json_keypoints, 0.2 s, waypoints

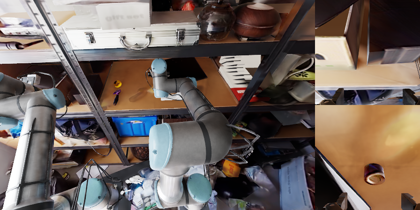R 669 -87 62, 71 0 -71, 0 100 0, 81. L 380 464 120, 48 -3 -88, -3 -100 2, 88. Camera -129 -66 637, 67 -1 -74, -3 -100 -2
{"right": {"points": [583.9, -87.2, 146.3, 668.8, -137.7, 61.6, 668.9, -37.2, 61.4]}, "left": {"points": [322.4, 467.2, 225.4, 378.2, 410.1, 120.9, 380.9, 517.6, 119.0]}}

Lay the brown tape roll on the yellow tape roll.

{"right": {"points": [589.3, -86.1, 129.5, 671.1, -129.0, 41.9, 671.2, -43.9, 41.7]}}
